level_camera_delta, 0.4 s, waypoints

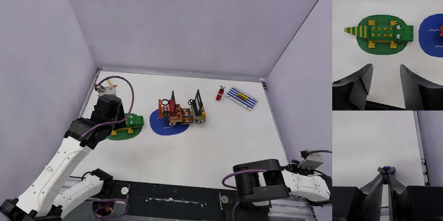R 529 761 223, 16 57 81, 98 2 -20, 7. L -194 644 385, -9 65 75, 99 -4 15, 50. Camera 882, 2 83 56, 100 -3 0

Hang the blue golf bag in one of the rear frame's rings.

R504440540499496496493 L500500500
